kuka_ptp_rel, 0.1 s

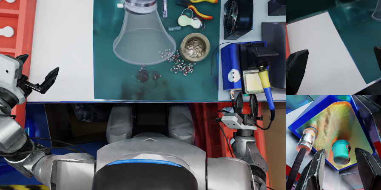R joints 27 -28 -7 35 -44 -50 -40, 149 -308 44, 99 -8 -12, 6 -54 84, 37. L joints 1 50 48 -41 -2 81 -81, 229 272 203, 71 -34 -61, -40 -91 4, 82. Camera 152 3 734, 0 3 -100, 0 -100 -3

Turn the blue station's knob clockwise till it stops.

R: PTP_REL {A1 0.12, A2 0.96, A3 -0.06, A4 -1.31, A5 -4.46, A6 4.83, A7 -2.91}
R: GRIP(37.2)
